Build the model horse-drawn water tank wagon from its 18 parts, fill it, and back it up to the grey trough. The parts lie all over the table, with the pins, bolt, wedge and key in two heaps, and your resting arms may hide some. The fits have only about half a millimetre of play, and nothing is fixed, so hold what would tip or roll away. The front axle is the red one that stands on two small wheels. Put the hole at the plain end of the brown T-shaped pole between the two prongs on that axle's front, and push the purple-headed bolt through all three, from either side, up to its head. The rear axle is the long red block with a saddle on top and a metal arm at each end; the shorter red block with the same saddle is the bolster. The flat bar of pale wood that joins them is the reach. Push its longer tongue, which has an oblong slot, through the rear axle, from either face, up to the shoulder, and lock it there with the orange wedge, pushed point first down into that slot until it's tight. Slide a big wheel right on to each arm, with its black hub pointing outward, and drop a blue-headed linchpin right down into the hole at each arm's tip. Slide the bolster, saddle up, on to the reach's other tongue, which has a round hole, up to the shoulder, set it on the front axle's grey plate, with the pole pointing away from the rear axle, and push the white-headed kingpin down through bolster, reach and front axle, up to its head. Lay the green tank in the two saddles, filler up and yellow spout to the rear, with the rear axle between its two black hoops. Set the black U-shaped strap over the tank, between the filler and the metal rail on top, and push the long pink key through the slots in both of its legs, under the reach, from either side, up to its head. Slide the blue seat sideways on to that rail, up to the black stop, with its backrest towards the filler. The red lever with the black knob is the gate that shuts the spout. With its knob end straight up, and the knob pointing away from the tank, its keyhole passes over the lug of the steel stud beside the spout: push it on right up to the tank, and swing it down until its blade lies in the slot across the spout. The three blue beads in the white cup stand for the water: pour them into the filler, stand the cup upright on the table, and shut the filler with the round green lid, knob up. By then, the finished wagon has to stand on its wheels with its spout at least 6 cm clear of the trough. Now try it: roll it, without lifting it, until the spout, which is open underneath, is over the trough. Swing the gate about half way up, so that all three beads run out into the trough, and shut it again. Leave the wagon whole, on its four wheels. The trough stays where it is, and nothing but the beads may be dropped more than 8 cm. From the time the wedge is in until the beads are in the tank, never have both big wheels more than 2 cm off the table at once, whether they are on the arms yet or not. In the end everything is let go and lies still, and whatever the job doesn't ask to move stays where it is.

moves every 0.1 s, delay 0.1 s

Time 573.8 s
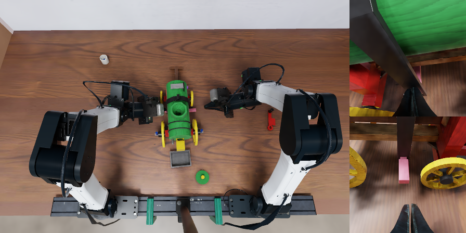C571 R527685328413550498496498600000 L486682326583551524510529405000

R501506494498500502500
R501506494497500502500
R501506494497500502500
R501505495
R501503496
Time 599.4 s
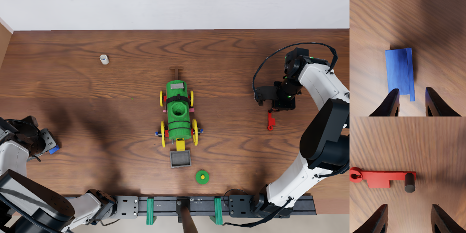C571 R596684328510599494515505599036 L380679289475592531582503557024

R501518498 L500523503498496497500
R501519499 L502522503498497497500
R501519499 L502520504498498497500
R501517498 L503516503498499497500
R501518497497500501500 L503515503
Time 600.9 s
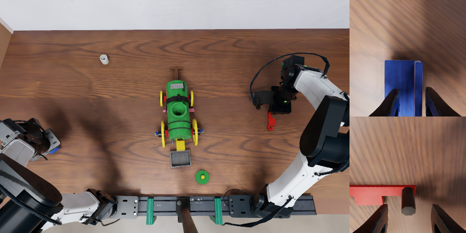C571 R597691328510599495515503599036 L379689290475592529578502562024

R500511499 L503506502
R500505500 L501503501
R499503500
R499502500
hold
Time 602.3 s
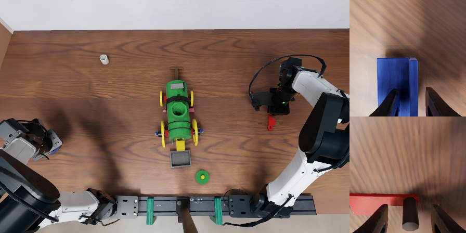C571 R597694328510599493515505599013 L380690290477593528579502561008

R500500500499500500488 L499499501501500501493
R500500500500500500490
R500500501500500500490
R500500500500500500490
hold
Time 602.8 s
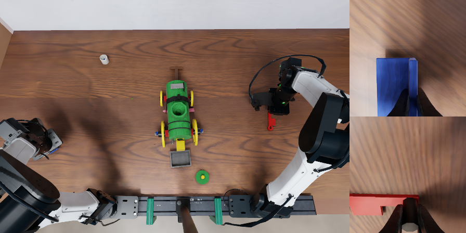C571 R597694328510599493515505599011 L379690291476593528579502561005

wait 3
L503491501499501499496
L504483503499503499496
R499492500 L507476514499509500496
R498484501 L507472526501515502496
R494480506503499502490 L510471537502520504496
R491478514507498503490 L514473540503523503496
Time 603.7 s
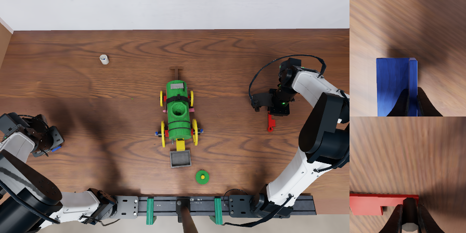C571 R596694326509599491515508599011 L384687293482595525585502553006

R480477522512497506490 L519476540502525502496
R470475527516495510490 L522478538502526501496
R460472531519493514490 L525481537501526500496
R455471530520493516490 L527484535500526500496
R464477519514494513490 L518489525501518500496
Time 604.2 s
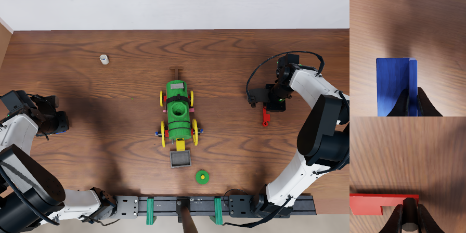C571 R590690333503600502510498599011 L392679308490595530597503523006

R462478515512494515490 L519488524501518500496
R459477516514493516490 L523488524500519499496
R464477514513493513490 L520489522501517499496
R460473513514492514490 L522488522502517499496
R457470514515491516490 L525487522501519499496
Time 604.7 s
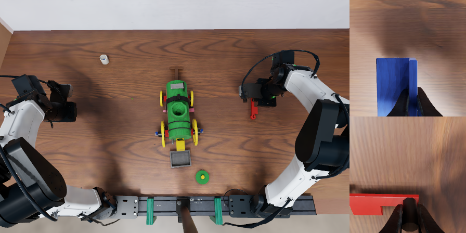C571 R577687339487598515504485599011 L400675317497595531600504498006

R462472511513492515490 L523488521501517499496
R458469510513491516490 L525487521501518499496
R455468509514490517490 L528487520501519499496
R460469507512490515490 L525488518501517499496
R458466505512489516490 L527487518502518498496
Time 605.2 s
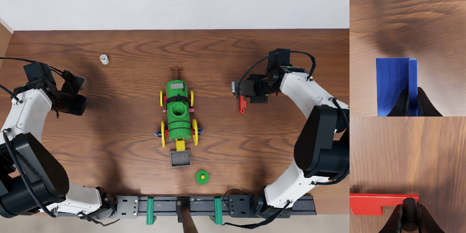C571 R565682343472593525499474596011 L410672324504595530597503476006

R456464505514488517490 L530487518501519498496
R460466504513490515490 L527489516501517498496
R458463500512488516490 L530488516502518498496
R456461498513487517490 L532487515501519498496
R462464497512488515490 L528488514501516498496
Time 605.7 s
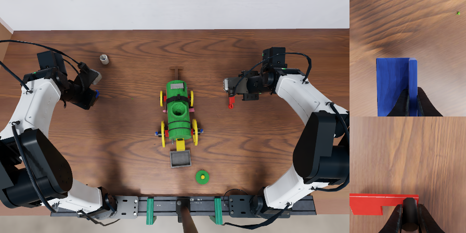C571 R553676345456584531494462592011 L421668329511595528589503455006

R460461494512487515490 L531487513502518498496
R458459493512486516490 L534486511501519498496
R463462493511488515490 L530488510501517498496
R462460489511486516490 L533487510502518498496
R461458486511485517490 L535487508501519497496
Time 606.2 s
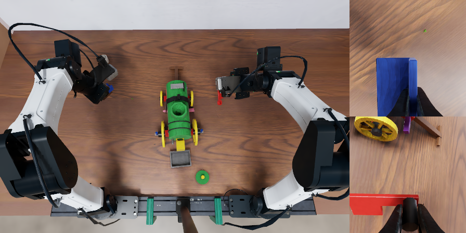C571 R539667345439571534489450586012 L434664334518595524575502434006

R465462487510487514490 L531488508501517497496
R464459484511485515490 L534488507502518497496
R463457481511484516490 L537487505502520497496
R469461482510486514490 L532488504501517497496
R469460479510485515490 L534487504502518497496
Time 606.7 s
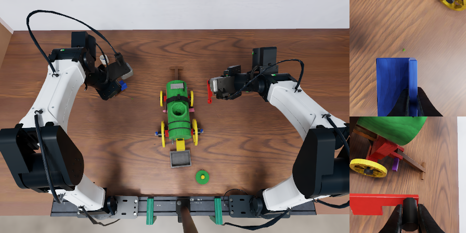C571 R527659342424558530485439578012 L448660336524595519557502418006

R469459476510484515490 L537487502501519497496
R474464478509486513490 L532489501501516497496
R478467480508488511490 L535488499501518496496
R483471482507490509490 L537487497501519496496
R486475484505492508490 L532488499501516496496
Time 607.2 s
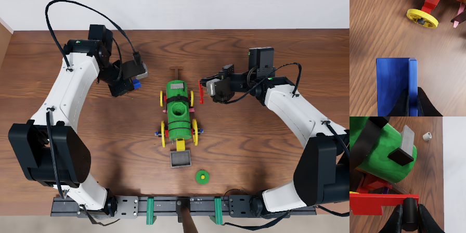C571 R520652338416547525483432572012 L460656336529595514537502407006

R489477487505493506490 L535488497501517496496
R492480489504495505490 L533488495501517496496
R493481490504495505490 L532489495501516496496
R494481490504496504490 L529490496501513496496
R494481491504496504490 L525492498500510497496
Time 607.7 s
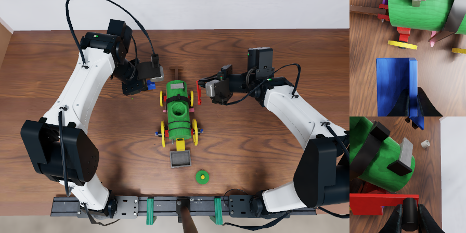C571 R519650337414545523483431570012 L473653334533594509517503402006

R495484493503497503490 L522494498499508497496
R497491496502498502490 L519494498499507497496
R498497498 L515495498499505497496
L514495500500503497496
L514496500500502497496
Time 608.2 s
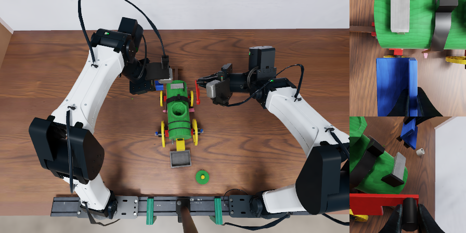C571 R517646335412542522483428568012 L478651333534594506510503400006

L514497500499502497496
L513497500499501497496
L511497501499500497496
L510497501
L508497502499499497496
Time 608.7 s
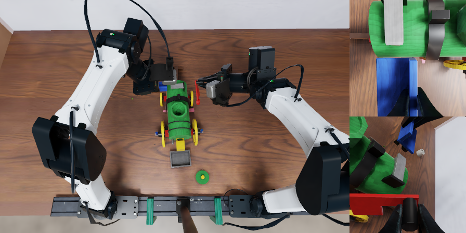C571 R517646335412542522483428568011 L481652332534594505507503400006

L507497503
L506497503
L506497503
L506496503
L505497501
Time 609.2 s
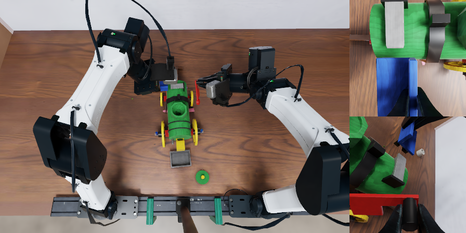C571 R517646335412542522483428568011 L482651333535593505508503400006

L504498500
L502499499
hold
hold
hold
